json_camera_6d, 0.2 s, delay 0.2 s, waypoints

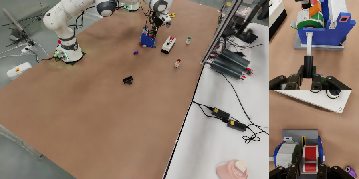R 167 -484 1311, -23 57 79, -15 78 -61, 34. L 185 -602 1438, -17 92 34, -98 -19 3, 20. Camera 863, 6 -60 -80
{"right": {"position": [0.167, -0.484, 1.311], "rotation": [0.962, 0.258, 0.091, -0.151, 0.779, -0.609], "gripper": 0.034}, "left": {"position": [0.185, -0.602, 1.438], "rotation": [-0.093, 0.331, -0.939, -0.981, -0.189, 0.031], "gripper": 0.020}}

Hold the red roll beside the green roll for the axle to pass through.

{"right": {"position": [0.167, -0.484, 1.310], "rotation": [0.962, 0.257, 0.089, -0.152, 0.778, -0.609], "gripper": 0.000}, "left": {"position": [0.188, -0.609, 1.434], "rotation": [-0.106, 0.352, -0.930, -0.980, -0.193, 0.039], "gripper": 0.000}}
